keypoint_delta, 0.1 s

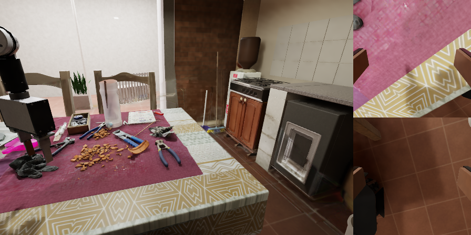R 530 236 215, -4 96 29, 100 4 0, 74. L -388 267 410, 0 100 0, 92 0 -40, 74. Base. Head 0 21. Camera 393, 0 35 94, 100 0 0

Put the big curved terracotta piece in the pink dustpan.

R500500500 L500500500500500500500500500 B508494492
